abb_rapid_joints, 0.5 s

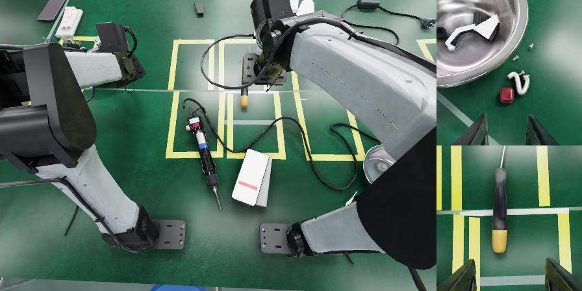R joints 18 100 80 -41 7 16, 418 -89 153, 49 2 -87, 0 -100 -3, 56. L joints 10 119 76 -5 -17 -18, 507 345 64, 57 41 -71, 58 -82 0, 31. Camera 53 4 559, 36 3 -93, 3 -100 -2
T_ROB_R: MoveAbsJ [17.8,99.7,80.1,-41.4,7.4,16.3], vmax, fine, tool0;
T_ROB_R: g_MoveTo 55.7;
T_ROB_L: MoveAbsJ [10.5,118.6,76.1,-5.3,-17.3,-18.0], vmax, fine, tool0;
T_ROB_L: g_MoveTo 30.8;

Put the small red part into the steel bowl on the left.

T_ROB_R: g_MoveTo 56.3;
T_ROB_L: MoveAbsJ [11.3,126.2,79.0,-1.3,-17.7,-18.5], vmax, fine, tool0;
T_ROB_L: g_MoveTo 31.6;
